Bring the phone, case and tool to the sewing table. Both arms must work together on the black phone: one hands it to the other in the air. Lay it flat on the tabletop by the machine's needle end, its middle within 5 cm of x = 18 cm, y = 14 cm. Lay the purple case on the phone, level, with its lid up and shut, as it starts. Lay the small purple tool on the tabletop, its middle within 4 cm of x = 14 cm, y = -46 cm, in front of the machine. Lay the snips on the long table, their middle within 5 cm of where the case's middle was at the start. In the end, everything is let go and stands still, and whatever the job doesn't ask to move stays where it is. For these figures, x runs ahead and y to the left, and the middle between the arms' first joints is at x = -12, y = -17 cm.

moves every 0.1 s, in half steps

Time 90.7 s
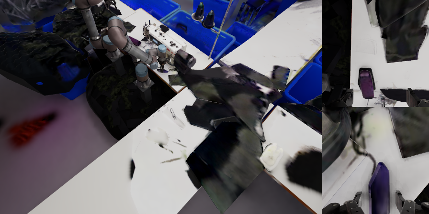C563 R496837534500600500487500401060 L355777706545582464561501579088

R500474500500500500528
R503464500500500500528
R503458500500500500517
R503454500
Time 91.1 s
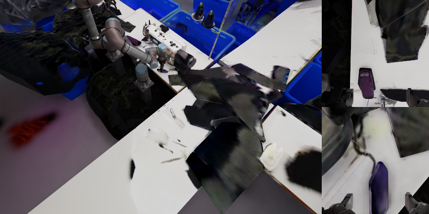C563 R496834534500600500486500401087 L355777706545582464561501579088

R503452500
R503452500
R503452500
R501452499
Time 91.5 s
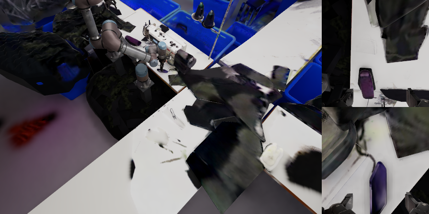C563 R496828534500600500486500401087 L355777706545582464561501579088

R501452499
R501452499
R501452499
R501452501
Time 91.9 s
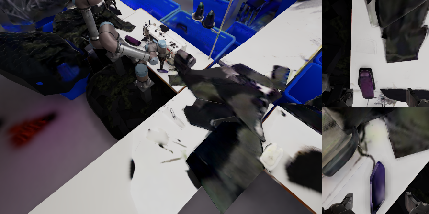C563 R496822534500600500486500401087 L355777706545582464561501579088

R501458501
R501462501
R501474501
R501482499
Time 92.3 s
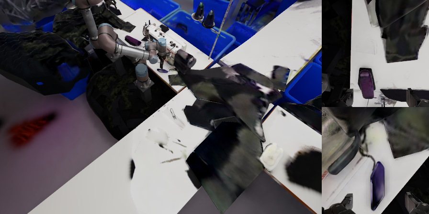C563 R496818534500600500486500401087 L355777706545582464561501579088

R501488499
R501492499
R503494500
R503496500
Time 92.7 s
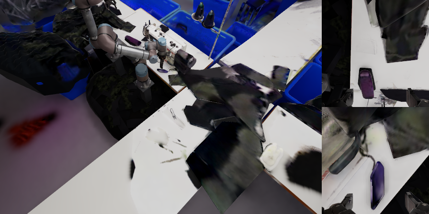C563 R496817534500600500486500401087 L355777706545582464561501579088

hold
hold
hold
hold
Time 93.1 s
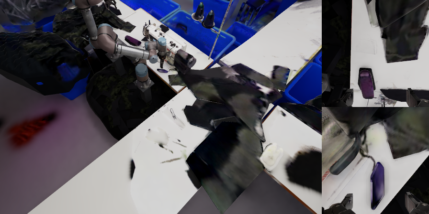C563 R496817534500600500486500401087 L355777706545582464561501579088

hold
hold
hold
hold
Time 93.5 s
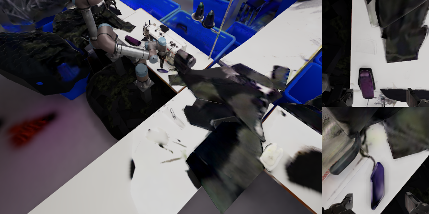C563 R496817534500600500486500401087 L355777706545582464561501579088

hold
hold
hold
hold
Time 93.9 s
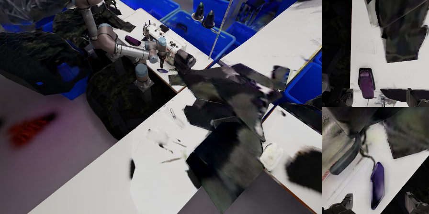C563 R496817534500600500486500401087 L355777706545582464561501579088

done
